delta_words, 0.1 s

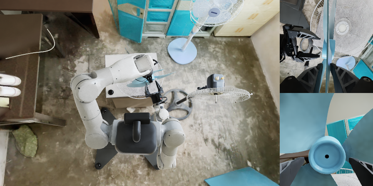R 159 1127 397, -31 -12 94, 92 20 33, 81. L 124 984 407, 21 96 18, -40 -8 91, 13. Camera 1409, 6 96 27, 100 -7 0

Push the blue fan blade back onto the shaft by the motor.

R left 3 up 1 away 10 tipaway 0 open 2 L right 0 close 13
